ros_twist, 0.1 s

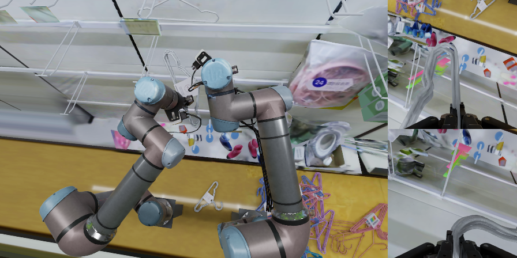R 568 -15 1282, 63 -4 -77, -24 94 -24, 9. L 462 129 1192, 37 -16 -91, -28 92 -28, 5. Camera 81 -13 1883, 37 12 -92, 12 -99 -8

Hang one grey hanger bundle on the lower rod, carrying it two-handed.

right_twist: {linear: {x: 0.003, y: -0.006, z: 0.002}, angular: {x: 0.00, y: 0.00, z: 0.00}}
right_gripper: {position: 0.040}
left_twist: {linear: {x: 0.001, y: 0.004, z: -0.005}, angular: {x: 0.00, y: 0.00, z: 0.00}}
left_gripper: {position: 0.000}
